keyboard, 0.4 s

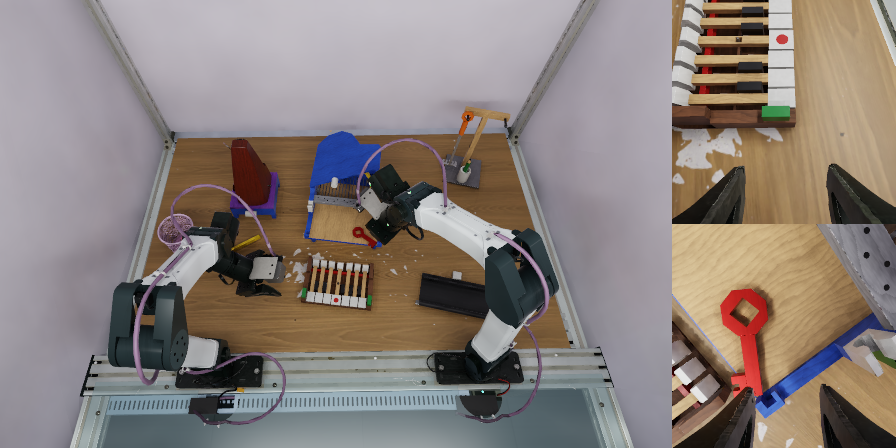R 106 858 475, -20 94 27, 69 -6 73, 34. L -147 880 333, 70 71 -9, -12 -1 -99, 43. Camera 968, -1 87 50, 100 1 0

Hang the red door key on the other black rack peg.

R> a11 f7 w3 k3 q2 l1
